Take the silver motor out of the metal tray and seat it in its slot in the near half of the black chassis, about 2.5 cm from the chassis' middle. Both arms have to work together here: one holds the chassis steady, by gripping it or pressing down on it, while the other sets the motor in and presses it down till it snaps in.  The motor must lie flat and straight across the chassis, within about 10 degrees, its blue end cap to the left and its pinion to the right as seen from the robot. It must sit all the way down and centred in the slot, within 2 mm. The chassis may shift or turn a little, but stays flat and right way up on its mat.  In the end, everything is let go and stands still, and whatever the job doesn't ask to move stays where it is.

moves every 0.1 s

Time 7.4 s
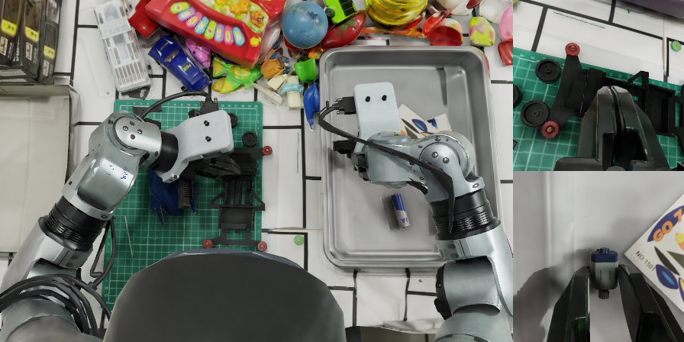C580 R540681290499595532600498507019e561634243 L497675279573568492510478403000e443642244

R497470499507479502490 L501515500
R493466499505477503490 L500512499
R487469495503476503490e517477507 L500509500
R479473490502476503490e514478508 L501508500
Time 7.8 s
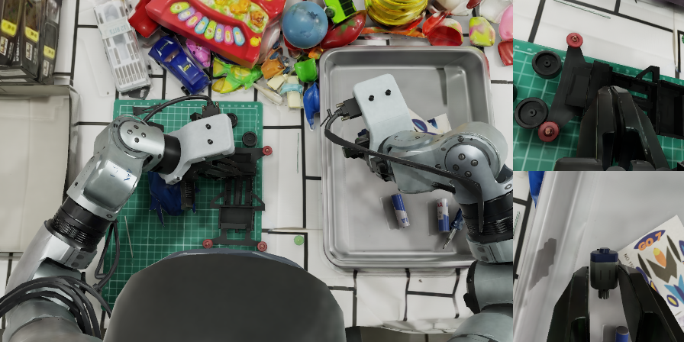C580 R539671290490593536595497532019e566628244 L497679279573568492510478403000e444643243

R472486483500476502490 L501505499
R466494481499476503490 L500504499
R469498481499477501490 L499504498
R471499483500477500490e498492509 L499503498
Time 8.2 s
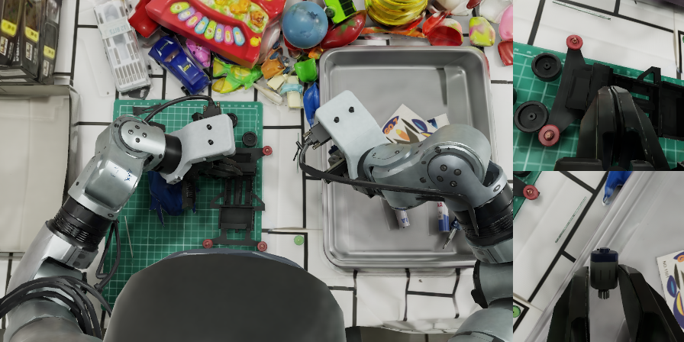C580 R528669284478593530582501557019e566626246 L497679280573568492509478403000e444643243

R472499484500477499490e497490511 L499503498
R472501483500477499490 L499503498
R470502482499477499490 L499503499
R473501483500477498490 L499503499
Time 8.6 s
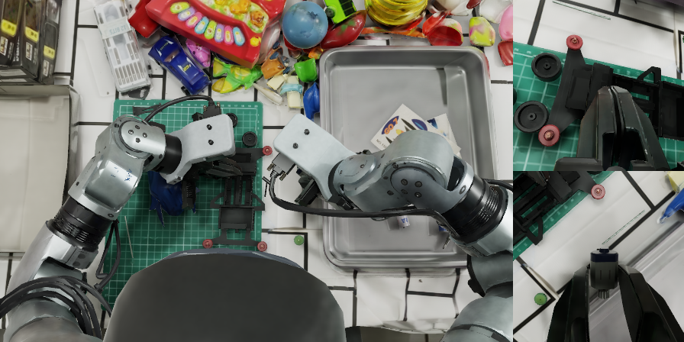C580 R518669278471593522563501578019e564624250 L497679280573568492509478403000e444643243

R474501484500478498490e488490517 L499503499
R474501484500478498490e487487518 L499502499
R472503483499478498490 L499502499
R472506481499478498490 L499502499
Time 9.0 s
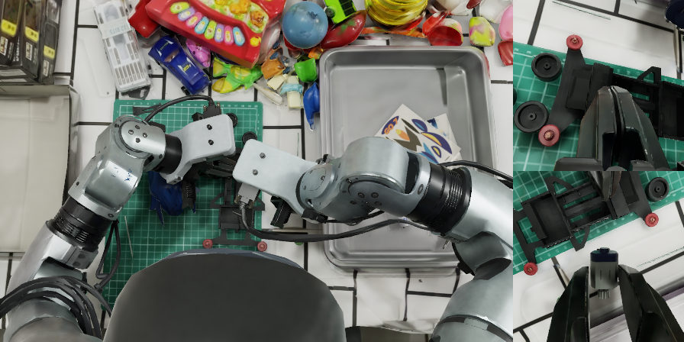C580 R508669272468594513539501592019e559621256 L497679280573568492509479403000e444643243

R476507484500479497490 L499502500
R481507489501482497490e483489513 L499502499
R484507492501486498490e486487512 L499502499
R490505496500492499490 L499502499
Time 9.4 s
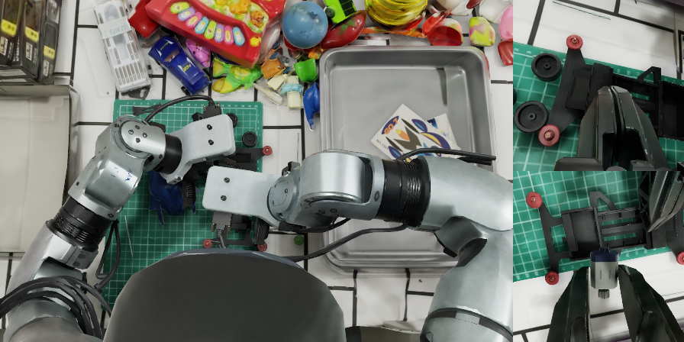C580 R501672268469595506519500598019e553618261 L497679280573568492509479403000e444643243

R492505496499494500490 L499502499
R491503498500494500490 L499502499
R490503499501493500490 L499502499
R492502500502494500490 L499502500
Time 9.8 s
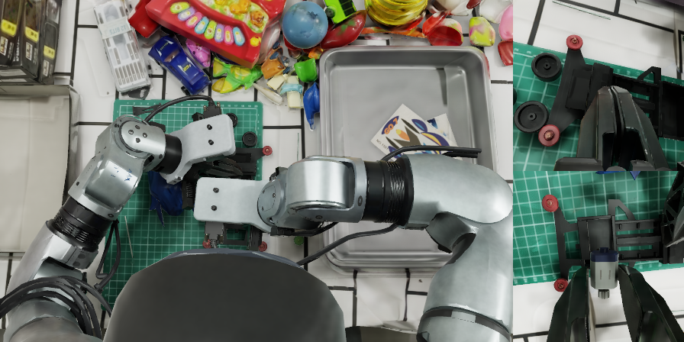C580 R499674266469595502511502599019e550617262 L497679280573568492509479403000e444643243

R493502501502496500490 L499502499
R492501500501496500490e493493505 L499502499
R492501500501496500490e492492505 L499502499
R493501499500496500490 L499502499
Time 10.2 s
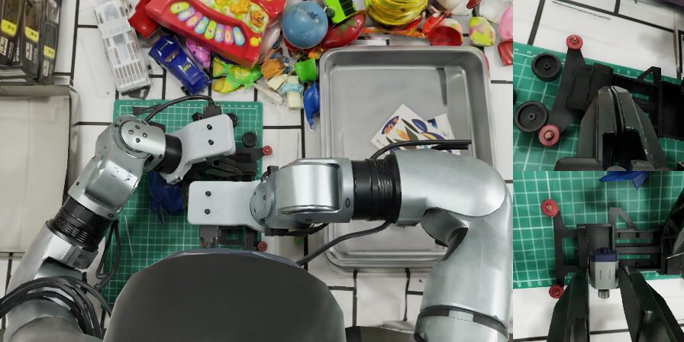C580 R497675266470595502506500600019e548616264 L497679280573568492509479403000e444643243

R495501497499497500490 L499502499
R496499500 L499502499
R497498502 L499502499
R497498503 L499502499
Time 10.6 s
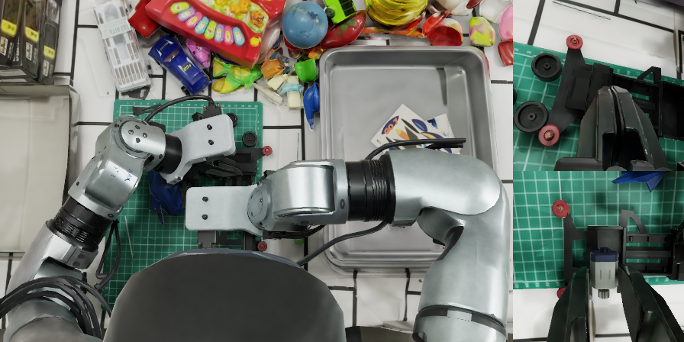C580 R496675264470595500504502600019e547616264 L497679280573568492509479403000e444643243

R497498503 L499502499
R497498503 L499502499
R497498503 L499502499
R498498503 L499502499
R498498502 L499502499
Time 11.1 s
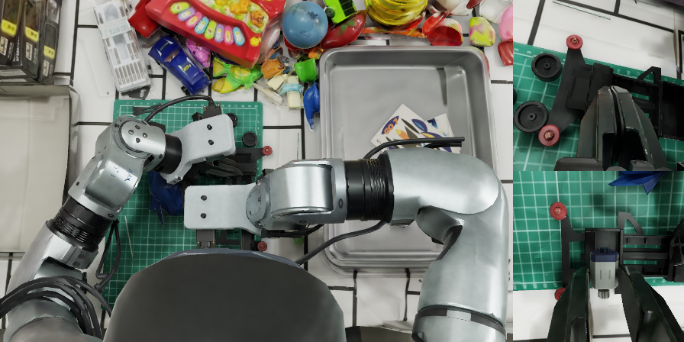C580 R496675265470595500503501600019e547616264 L497679280573568492509479403000e444643243

L499502499
L499502499
L499502499
L499502499
L499502499
R499504501 L499502499
